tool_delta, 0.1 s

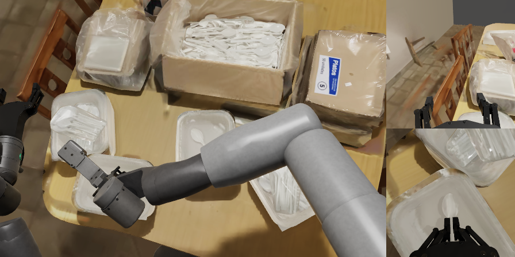R -286 840 157, -40 86 32, 62 0 78, 5. L -453 680 333, -14 26 96, 99 0 14, 72. Camera 916, -8 94 32, 100 9 0

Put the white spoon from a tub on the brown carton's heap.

R524527469499499500495 L500500500
